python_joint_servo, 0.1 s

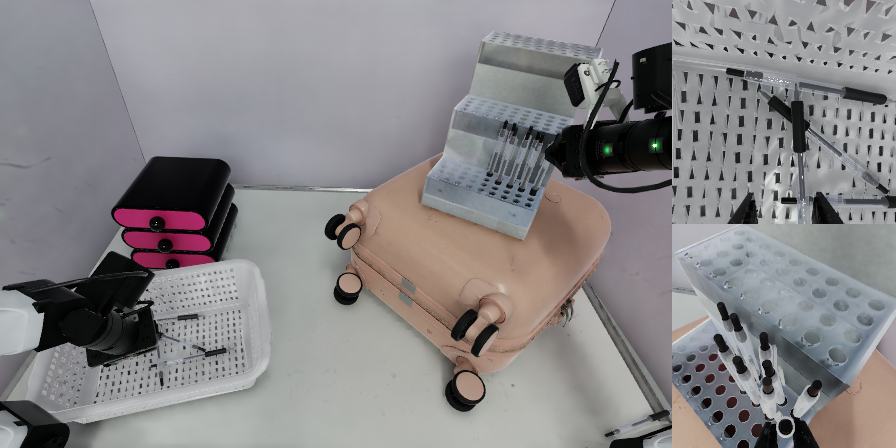R joints 17 72 89 -51 5 3, 346 -310 386, 81 17 -56, 21 -98 -1, 9. L joints -24 61 25 -34 -13 -45, 206 351 61, 42 5 -91, 37 -92 11, 30. Camera -176 8 685, 76 1 -65, 3 -100 2
right.servo_j([0.305, 1.258, 1.561, -0.892, 0.086, 0.053])
right.gripper.move(0.009)
left.servo_j([-0.427, 1.058, 0.435, -0.585, -0.228, -0.782])
left.gripper.move(0.030)

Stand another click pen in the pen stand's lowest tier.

right.servo_j([0.301, 1.276, 1.579, -0.921, 0.084, 0.049])
right.gripper.move(0.000)
left.servo_j([-0.401, 1.163, 0.402, -0.410, -0.203, -0.844])
left.gripper.move(0.031)
